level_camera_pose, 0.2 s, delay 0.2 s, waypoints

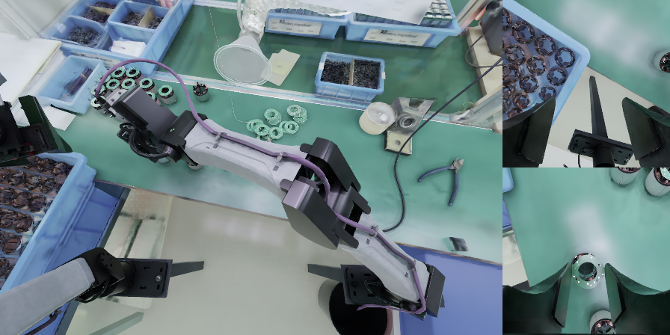R -269 478 278, -69 60 40, 50 0 87, 42. L -439 375 198, -15 87 46, 95 0 31, 84. Camera 556, -2 92 39, 100 2 0
R433620319431560540550500587042 L390594299485587546595500531084

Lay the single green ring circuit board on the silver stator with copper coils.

R432623319432560541551499586030 L390594299485587547595500530085
